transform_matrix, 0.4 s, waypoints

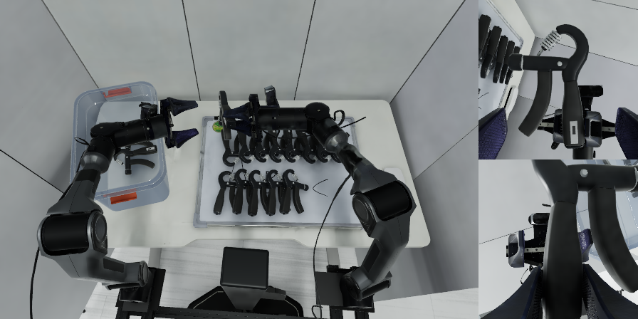R 370 49 332, 10 98 -17, -26 -14 -96, 30. L 377 151 322, 45 -87 -21, 30 -8 95, 84. Camera -89 6 961, 47 2 -88, 3 -100 -1
right matrix: 0.960 -0.261 0.101 0.370 -0.141 -0.139 0.980 0.049 -0.242 -0.955 -0.170 0.332; gripper: 0.030
left matrix: 0.840 0.304 0.450 0.377 0.493 -0.077 -0.867 0.151 -0.229 0.950 -0.214 0.322; gripper: 0.084

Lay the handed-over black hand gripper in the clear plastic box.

right gripper: 0.000
left matrix: 0.832 0.334 0.443 0.408 0.489 -0.065 -0.870 0.067 -0.262 0.940 -0.218 0.300
